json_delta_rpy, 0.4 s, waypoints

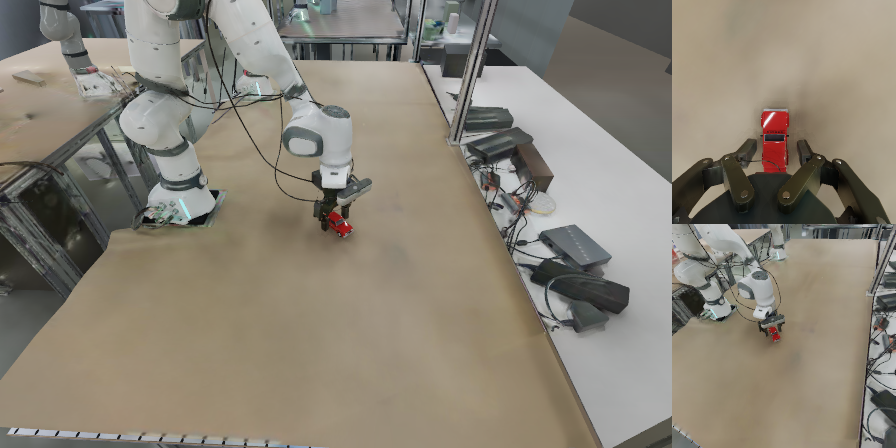R 482 -70 20, 0 -1 -100, -70 -72 1, 64. Camera 518 -853 716, -3 74 -67, 100 4 0

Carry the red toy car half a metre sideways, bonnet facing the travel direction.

{"arm": {"position": {"x": 3.4, "y": 2.1, "z": -1.2}, "rotation": {"roll": 0.7, "pitch": 0.0, "yaw": -0.2}}}
